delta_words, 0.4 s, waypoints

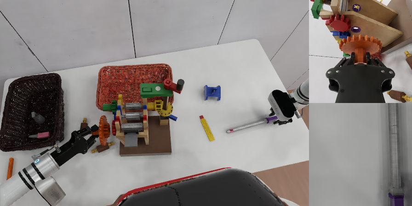R 473 765 320, 4 100 1, -27 0 96, 28. L -188 636 217, 69 22 69, 2 95 -32, 25. Camera 792, 0 89 45, 100 0 0

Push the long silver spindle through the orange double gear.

R down 9 away 1 tipaway 0 close 28 L right 0 close 25
